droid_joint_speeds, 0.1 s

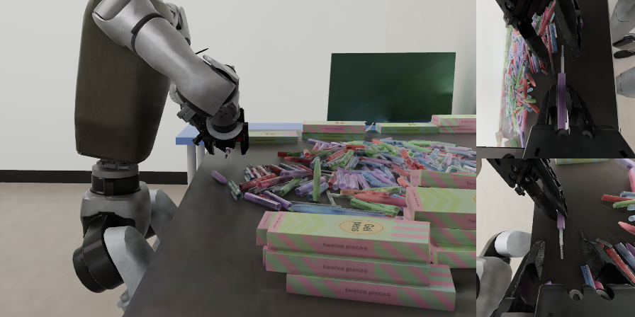R joints -58 -35 77 -29 54 40 -3, 145 81 37, 0 74 -67, 100 0 -1, 53. L joints 16 97 -49 -41 15 6 24, 139 131 35, 58 -55 -60, -72 0 -70, 11. Camera 231 -988 258, -6 97 -22, 100 6 -1

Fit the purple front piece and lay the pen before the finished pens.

[-0.46, -0.41, 0.09, -0.21, -0.02, 0.12, 0.60, 0.32, 0.00, 0.00, 0.00, 0.00, 0.00, 0.00, 0.00, 1.00]
